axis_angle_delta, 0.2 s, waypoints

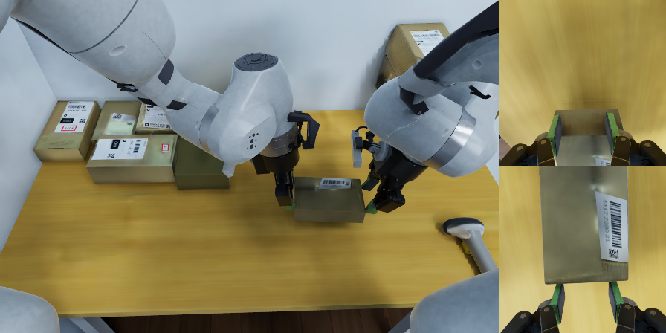R 339 -289 85, 4 26 -97, 99 -11 1, 56. L 357 -116 80, -4 -23 -97, 99 -11 -1, 56. Camera -104 -6 716, 65 -3 -76, -3 -100 1

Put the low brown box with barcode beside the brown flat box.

right position: -1.3 6.4 3.4; rotation: 0.46 0.44 0.77 1.2; gripper: 5.5
left position: -1.3 1.5 3.8; rotation: -0.98 -0.21 0.00 2.1
